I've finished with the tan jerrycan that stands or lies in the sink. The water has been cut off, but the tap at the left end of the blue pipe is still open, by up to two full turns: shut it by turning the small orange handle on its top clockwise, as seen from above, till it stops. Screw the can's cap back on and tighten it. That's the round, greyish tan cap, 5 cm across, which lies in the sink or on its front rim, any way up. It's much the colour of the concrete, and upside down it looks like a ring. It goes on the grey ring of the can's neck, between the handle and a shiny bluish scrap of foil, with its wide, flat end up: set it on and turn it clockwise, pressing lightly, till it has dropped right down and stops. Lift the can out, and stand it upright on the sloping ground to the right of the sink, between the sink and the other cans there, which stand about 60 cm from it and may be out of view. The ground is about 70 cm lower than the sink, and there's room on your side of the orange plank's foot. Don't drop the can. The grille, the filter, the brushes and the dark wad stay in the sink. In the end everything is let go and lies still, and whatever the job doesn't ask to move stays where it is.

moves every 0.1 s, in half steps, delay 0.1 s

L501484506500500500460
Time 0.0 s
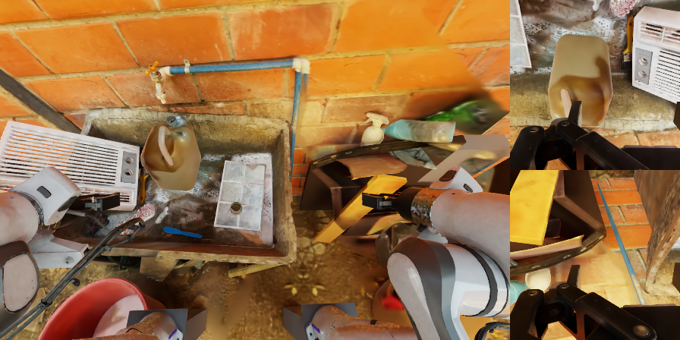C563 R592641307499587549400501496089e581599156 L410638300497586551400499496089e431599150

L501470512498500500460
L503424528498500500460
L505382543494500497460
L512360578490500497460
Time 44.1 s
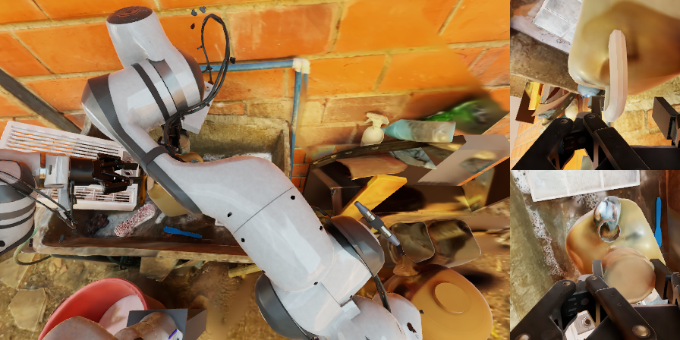C563 R453641342499600498479498402051e531601256 L419659328571564531449515585055e402576199

L502494498
L502496498
R502498498
hold
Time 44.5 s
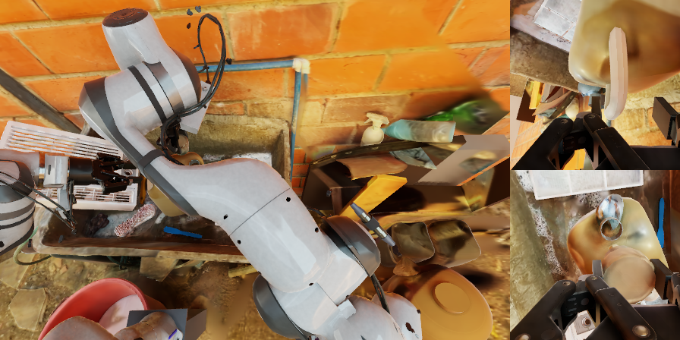C563 R453641343500600500480500402051e530601256 L419659328571563531450514585055e402576198

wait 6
L504504498
L510508501
L523518509
L535528516
L542536523
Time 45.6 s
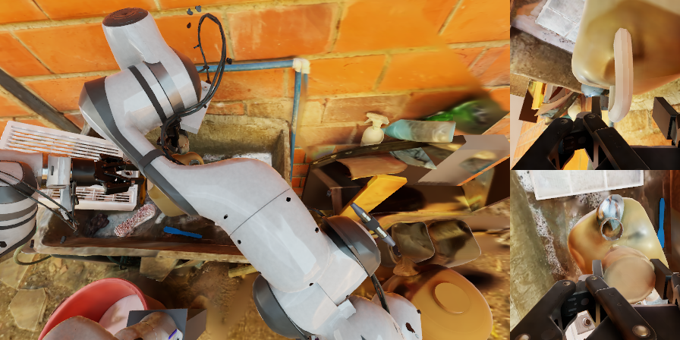C563 R453641343500600500480500402051e530601256 L421660327572563530451515586055e402576199

L545544531
L537544532
L529542531
R500506496 L517534528
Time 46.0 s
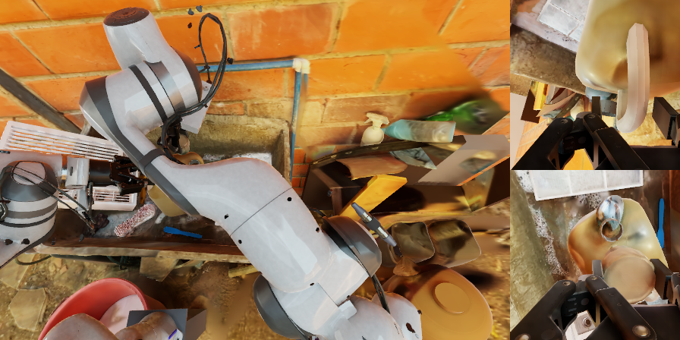C563 R453641343500600499480499402051e530601256 L429664329573563529452516586055e401576202

R502514496 L508528523
R506534497502500500490 L500520520
R510550497 L496514518
R519568496 L494510517504496500500
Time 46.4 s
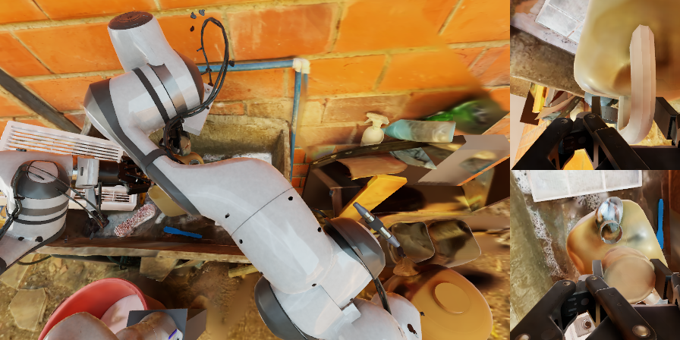C563 R454644343500600499479499402051e531599255 L431667330572563528452517586055e402575204

R525578493504498500490 L494508517
R527576493 L494508517504496502460
R527572491 L494508515504496502460
R521558492 L497508514504498502460
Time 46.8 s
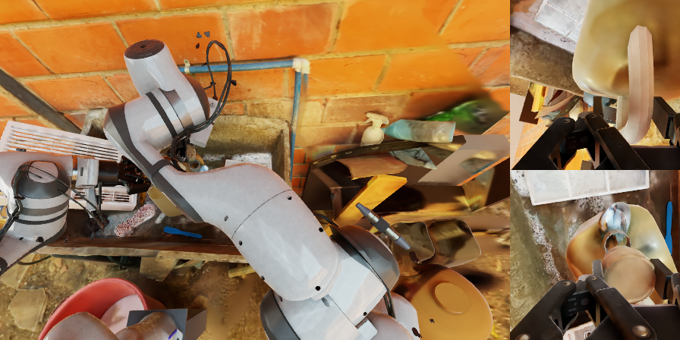C563 R456655342500600500479500402051e532595250 L431667330572562529451516586047e402575205

R515546496 L497506510502498502460
R508538499 L499504508502500502469
R504532502 L500502504500500502477
R502532502 L500502502500500502477
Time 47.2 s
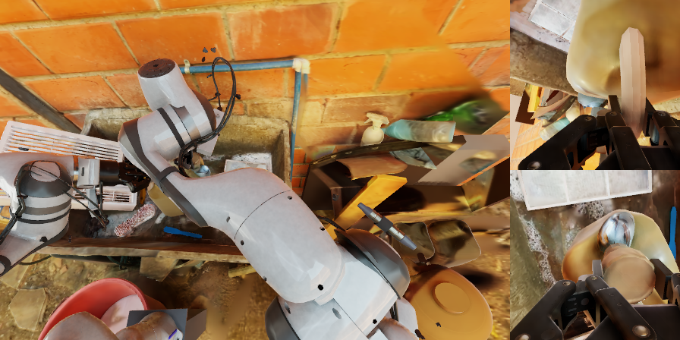C563 R458663342500600500479500402051e534593248 L430668332572562531450515585023e403575206

R500532502 L500502502500500502477
R500524502
R500516502
R500516502
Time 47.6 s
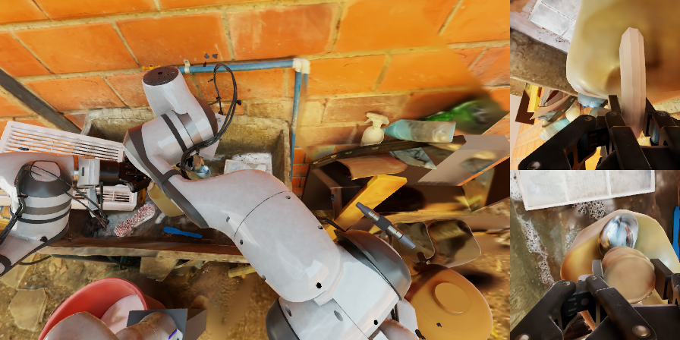C563 R458666342499600500479500402051e534592247 L430668332572562531450515585023e403575206

R500516502
R498516502
R498516502
R498516502
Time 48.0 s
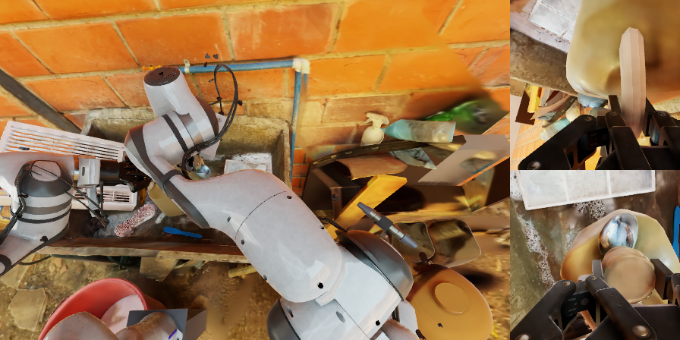C563 R458666342499600500479500402051e534592247 L430668332572563531450515585023e403575206

R498516500
R498516500
R498516500
R498516500
